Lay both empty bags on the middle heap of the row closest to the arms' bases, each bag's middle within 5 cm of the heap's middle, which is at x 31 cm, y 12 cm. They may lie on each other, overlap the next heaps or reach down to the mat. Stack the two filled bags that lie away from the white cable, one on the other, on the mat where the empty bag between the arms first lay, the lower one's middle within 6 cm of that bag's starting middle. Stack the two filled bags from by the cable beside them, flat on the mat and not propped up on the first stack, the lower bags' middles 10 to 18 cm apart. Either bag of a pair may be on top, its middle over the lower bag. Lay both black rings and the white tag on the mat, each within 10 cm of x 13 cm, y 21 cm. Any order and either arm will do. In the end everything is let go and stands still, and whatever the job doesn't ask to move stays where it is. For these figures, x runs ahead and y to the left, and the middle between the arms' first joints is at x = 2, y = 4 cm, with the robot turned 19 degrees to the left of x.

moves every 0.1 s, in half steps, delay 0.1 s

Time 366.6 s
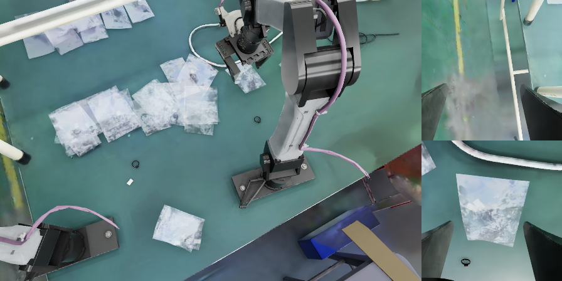C568 R530667375485597519583502556086 L337597294469553579594504535087

hold
R509504496
R518512492
R516514491
R507510495
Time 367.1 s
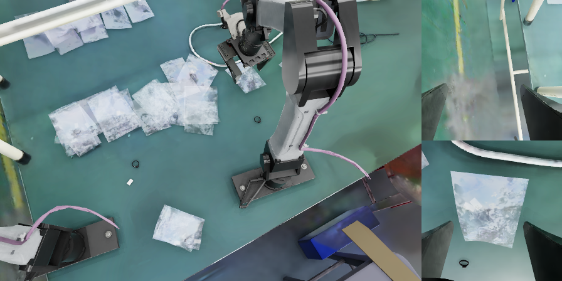C568 R532669374485597519583502556086 L337597294469553579594504535087

R498510500
R498512500500500498500
R498514498
R497516497
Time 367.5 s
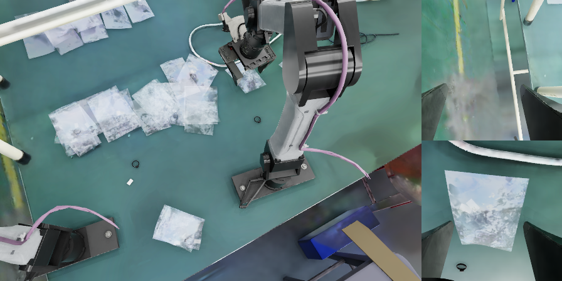C568 R532671374485597520583501556086 L337597294469553579594504535087

R499518496
R499520496
R499514496
R498508498
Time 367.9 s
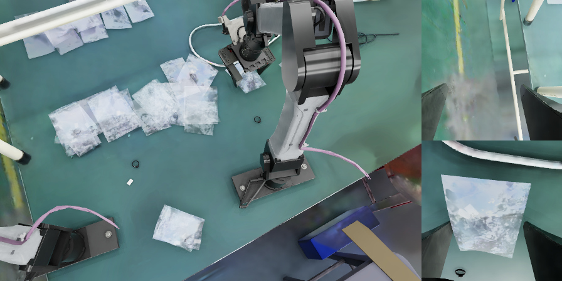C568 R532674374485597520583501556086 L337597294469553579594504535087

R498504502500500500500
R499502504
hold
R496500499500500500494
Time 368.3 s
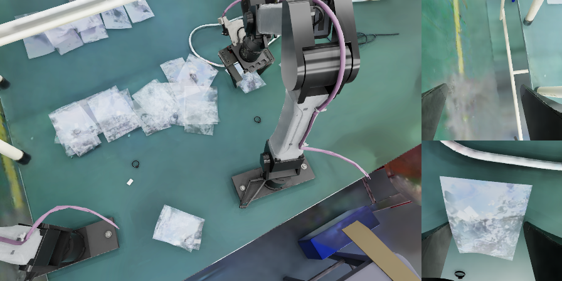C568 R532675374485597520583501556086 L337597294469553579594504535087

R496500501500500498494
R496500499500500498488
R498500500500500500488
R500500500500500500488
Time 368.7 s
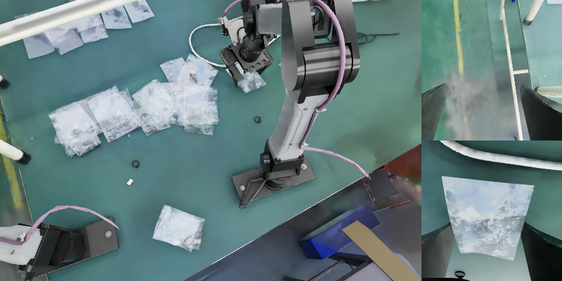C568 R532675374485597520583501556075 L337597294469553579594504535087

R500500500500500500488
R500500500500500500494
R500500500500500500494
R500500500500500500494
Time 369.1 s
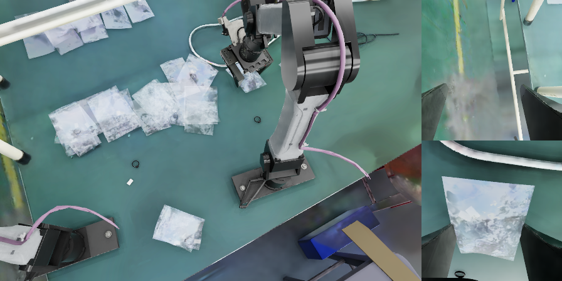C568 R532675374485597520583501556073 L337597294469553579594504535087

R500500500500500500504
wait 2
R497478514506500499500
R495454525512500501500
R489428522514496501500
R482402519516490501500
R470402496514486503500
